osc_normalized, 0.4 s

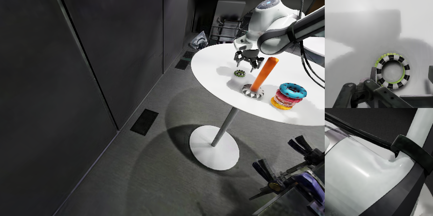R 714 -230 47, 10 -36 -93, -96 -27 0, 80. Camera 282 521 452, 62 -29 -73, -42 -91 0

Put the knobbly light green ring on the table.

[0.013, -0.002, -0.021, 0.352, 0.111, 0.002, -0.81]
